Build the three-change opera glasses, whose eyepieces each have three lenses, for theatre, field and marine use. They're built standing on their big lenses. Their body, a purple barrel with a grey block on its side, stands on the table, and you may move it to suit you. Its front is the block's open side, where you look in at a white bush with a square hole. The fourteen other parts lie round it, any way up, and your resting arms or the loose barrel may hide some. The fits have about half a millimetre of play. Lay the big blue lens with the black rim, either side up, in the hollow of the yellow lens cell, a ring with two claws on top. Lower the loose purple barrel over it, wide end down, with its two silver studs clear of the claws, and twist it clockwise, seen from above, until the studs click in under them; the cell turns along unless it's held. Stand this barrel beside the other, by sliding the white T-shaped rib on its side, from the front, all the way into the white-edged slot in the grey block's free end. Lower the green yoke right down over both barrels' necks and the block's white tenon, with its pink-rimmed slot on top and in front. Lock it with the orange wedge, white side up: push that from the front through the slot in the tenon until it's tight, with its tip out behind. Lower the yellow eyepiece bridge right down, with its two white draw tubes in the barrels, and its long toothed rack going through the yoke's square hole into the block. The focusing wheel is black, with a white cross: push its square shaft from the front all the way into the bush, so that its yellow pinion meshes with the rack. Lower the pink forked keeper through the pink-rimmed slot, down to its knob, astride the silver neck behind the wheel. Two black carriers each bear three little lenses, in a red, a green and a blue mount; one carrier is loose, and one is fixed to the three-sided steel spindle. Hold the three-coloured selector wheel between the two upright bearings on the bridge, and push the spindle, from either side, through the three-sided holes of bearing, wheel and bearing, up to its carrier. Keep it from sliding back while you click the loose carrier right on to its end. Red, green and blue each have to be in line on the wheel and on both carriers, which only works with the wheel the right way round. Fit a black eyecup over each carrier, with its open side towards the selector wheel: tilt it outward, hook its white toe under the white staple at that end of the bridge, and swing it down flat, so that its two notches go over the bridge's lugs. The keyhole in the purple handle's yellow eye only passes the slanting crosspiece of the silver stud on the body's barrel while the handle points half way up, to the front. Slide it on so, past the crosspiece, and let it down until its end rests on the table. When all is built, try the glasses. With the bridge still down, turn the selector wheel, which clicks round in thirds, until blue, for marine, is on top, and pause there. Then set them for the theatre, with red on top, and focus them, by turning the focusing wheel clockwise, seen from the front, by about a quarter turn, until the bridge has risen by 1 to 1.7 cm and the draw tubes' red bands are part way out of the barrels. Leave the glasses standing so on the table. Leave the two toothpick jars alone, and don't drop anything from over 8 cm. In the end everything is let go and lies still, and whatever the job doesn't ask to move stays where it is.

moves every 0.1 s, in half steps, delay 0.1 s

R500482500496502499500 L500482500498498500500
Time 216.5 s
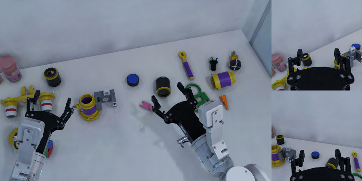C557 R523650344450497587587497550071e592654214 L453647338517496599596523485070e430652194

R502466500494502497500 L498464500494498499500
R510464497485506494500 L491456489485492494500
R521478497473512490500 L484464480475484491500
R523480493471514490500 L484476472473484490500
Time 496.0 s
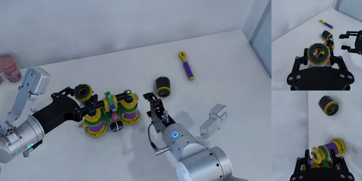C557 R512659340466550580519587454048e599643242 L475641337562531572578487439044e406627214

L496506499
hold
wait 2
L500506502
L502510502500500498490
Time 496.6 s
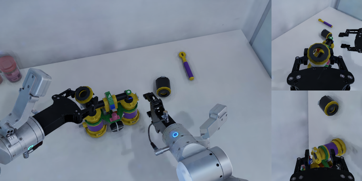C557 R512659340466550580519587454048e599643242 L475643337562531572578487439044e407627214

L504512501
L504514501500500498490
L502522500
L502528498
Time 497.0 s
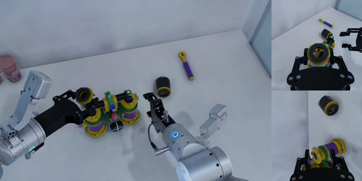C557 R512659340466550580519587454048e599643242 L475645337562530573578487439044e407628213

L502522498
L502518500
L500516500
L500518500
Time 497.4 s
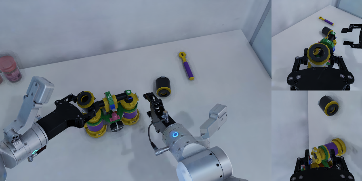C557 R512659340466550580519587454048e599643242 L475650337562530573578487439044e408629213

L502516500
L502512500
L502510498
L502512500
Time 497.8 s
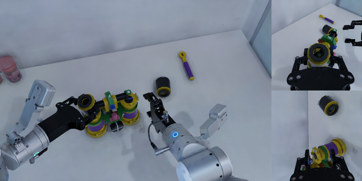C557 R512659340466550580519587454048e599643242 L475652337562530573578487439044e408629213

L502508500
hold
hold
hold
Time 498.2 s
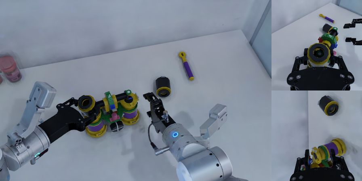C557 R512659340466550580519587454048e599643242 L475653337562530573578487439044e408630213

L502502500502500500490
L500504500
L498506498
L498504498
L496504497
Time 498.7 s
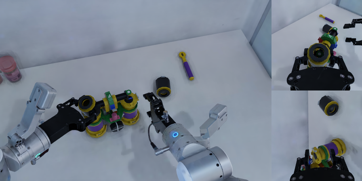C557 R512659340466550580519587454048e599643242 L475653337562529573578487439044e408630213

L496504497
L494502497
L494502497
L496502499
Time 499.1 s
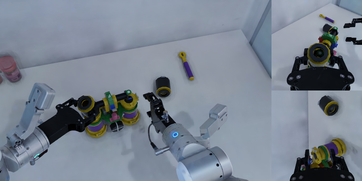C557 R512659340466550580519587454048e599643242 L474653337562530573578487439044e408630213

hold
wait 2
L502502500499500506490
L502504502498500512490
L504506503496500516490
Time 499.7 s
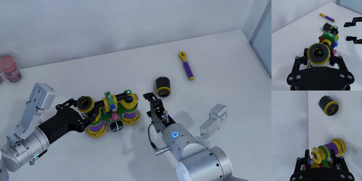C557 R512659340466550580519587454048e599643242 L475654337561533572578491439044e408629213

L504506503494500517490
L500500500500500500490
L500500500500500500490
L498504500
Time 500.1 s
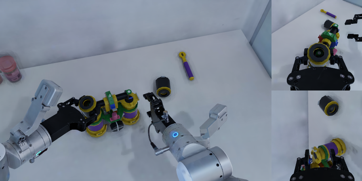C557 R512659340466550580519587454048e599643242 L475654337560536572579492439044e408628214

hold
hold
hold
L500502500503500496490
L500500502505500491490
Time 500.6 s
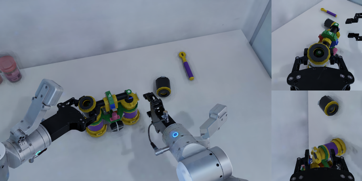C557 R512659340466550580519587454048e599643242 L475654337560535572578492438044e408628214

L500502500503500492490
hold
hold
hold
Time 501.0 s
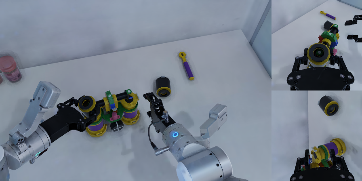C557 R512659340466550580519587454048e599643242 L475654337560534572578492438044e408628214

hold
L500502502500500500490
L502504502499500508490
L504506503496500514490
L506506503494500515490
L504506503494500515490
L504506501494500515490
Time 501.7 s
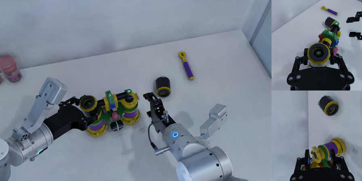C557 R512659340466550580519587454048e599643242 L475654338557542571579497439044e408627216

L504506501494500513490
L504504501497500510490
L502504500497500508490
L502506500
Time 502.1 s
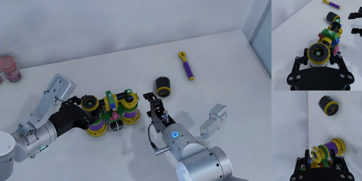C557 R512659340466550580519587454048e599643242 L476655338553549570579501439044e408626218

L502506500
L502506498
L500506498
L500506498
L500506498
L500506498
L502506498
L502504498
L500506498
L500506498498500502516
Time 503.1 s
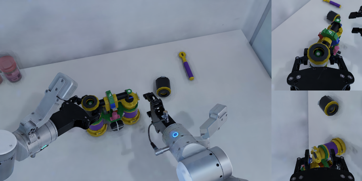C557 R512659340466550580519587454048e599643242 L476655338553549569579501439044e408625219

L500506498498500502516
L500504498500502502513
L500496502
hold
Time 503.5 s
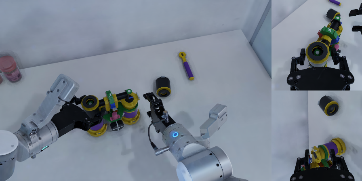C557 R512659340466550580519587454048e600642243 L476656338553550569579502438058e408625218

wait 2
R503500504506492487500 L495480493500500498500
R507502507509482475500 L490462487502498498500
R513502510512480471500 L479446479
R515500512512482473500 L470446470503500496500
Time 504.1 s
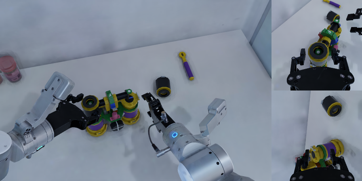C557 R512660341465550579535585462048e602640244 L474650335552549570579502439058e406624216

R509502507507488481500 L473460478
R511500508509490481500 L464500481502500498500
R509502507509484477500 L454528480503502496500
R509502507507488481500 L454534484501500496500
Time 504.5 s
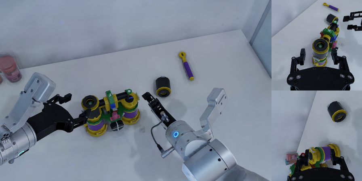C557 R513660342464551578553580473048e606636247 L465648331555546570579501438058e402622210

R513500512509488479500 L467546492500498498500
R511502509512480473500 L479558493503500496500
R515500512512480469505 L485560492
R515500512512480471505 L487552492
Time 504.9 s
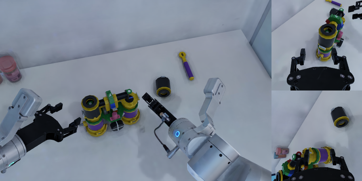C557 R515661343462552577570570487051e609631250 L461658330555544571579500439058e401623206

R513500512512480471500 L495526495
R515500512514480470500 L500512498
R513498512514480470500
R513500512512480471500e509484507
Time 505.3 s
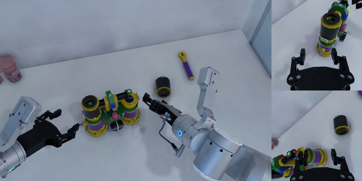C557 R516661344462553576583556503053e611627252 L460660329555544571579500439058e401623206

R513500512512480471500e507484507
R515500512512480471500
R513500512512480471500
R514500514514480472500
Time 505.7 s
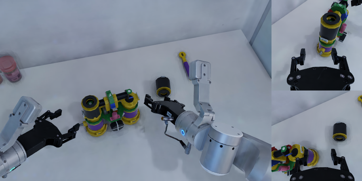C557 R518662346461555574591534523053e613623255 L460660329555544571579500439058e401624206

R513500512514480472500
R515500512512480469500
R513498512512480469500
R512498514512480471500
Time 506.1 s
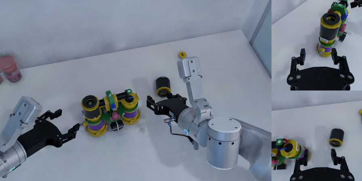C557 R520662348462556573592513538053e614619257 L460660329555544571579500439058e401624206

R513500512512478473500
R515498512514478474500
R515498512515476476500
R513500512513474478500
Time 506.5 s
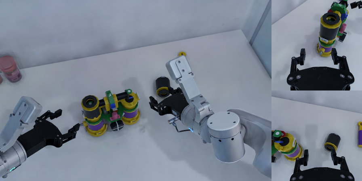C557 R521663349459556572584492554053e615614258 L460660329555544571579500439058e401624206

R517502512513476478500
R517500512515476478500
R515502510513474478500
R515502512513474478500
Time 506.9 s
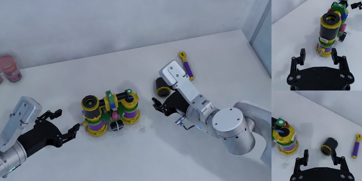C557 R522664351454557568568474568053e617610259 L460660329555544571579500439058e401624206

R516498514515474478500
R514498514515474480500
R514500514513476479500
R515500512513474478500
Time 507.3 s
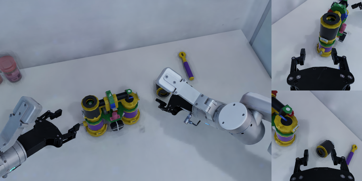C557 R524664352449558564548457577053e618605260 L460660329555544571579500439058e401624206

R515498512515474478500
R514500514515474478500e502490502
R513502512513474478500e499492504
R512500514513476479500
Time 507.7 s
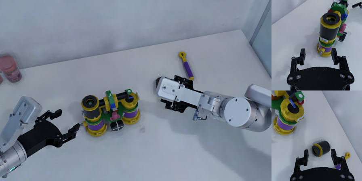C557 R527665354446560559520442579053e618602262 L460660329555544571579500439058e401624206

R509500511515474480500
R509500511515474480500
R507502511513474479500
R507500511513474479500
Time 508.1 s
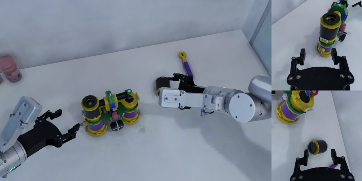C557 R528666356444563555498433575053e617600263 L460660329555544571579500439058e401624206

R507500511513472478500
R507502511513472478500
R506500513515474480500
R507502511515474480500
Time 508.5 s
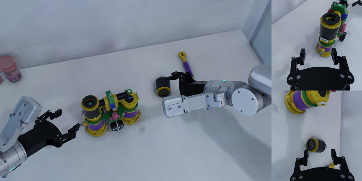C557 R529666358444566549472429564053e614597266 L460660329555544571579500439058e401624206

R507504511513474479500
R505502511513474478500
R505502511515472478500
R503502510515472480500
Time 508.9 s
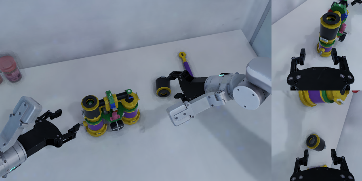C557 R530668359445571545449429549053e612595268 L460660329555544571579500439058e401624206

R504506513513474479500
R502504512513474479500
R501504510515474480500
R499504508515472480500
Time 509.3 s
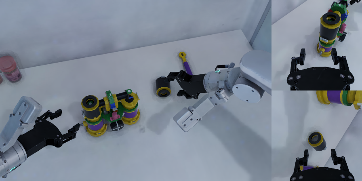C557 R531669361448575542430435530053e608593271 L460660329555544571579500439058e401624206

R495506507513472479500
R495506509513474478500
R493508507513478481500e483504510
R491508505510482487500e485506506
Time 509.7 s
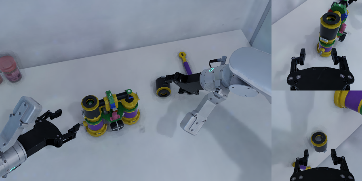C557 R531671363453579539416446509053e604592273 L460660329555544571579500439058e401624206

R492510501505488493500
R496504499503494496500
hold
hold
